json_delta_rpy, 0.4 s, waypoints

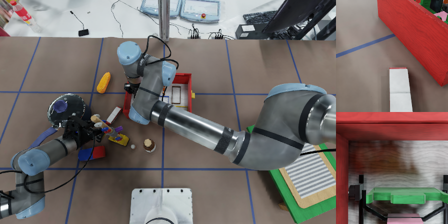R 551 99 76, 2 0 -100, -5 -100 0, 49. L 405 288 50, 61 -36 -71, -51 -86 0, 41. Camera 188 -20 788, 36 -1 -93, 0 -100 1

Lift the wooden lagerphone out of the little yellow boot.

{"right": {"position": {"x": 2.6, "y": -2.1, "z": 8.9}, "rotation": {"roll": 0.1, "pitch": 0.1, "yaw": 0.2}, "grip": 0.57}, "left": {"position": {"x": -0.5, "y": 0.2, "z": -0.4}, "rotation": {"roll": 0.3, "pitch": 0.5, "yaw": -0.5}, "grip": 0.48}}
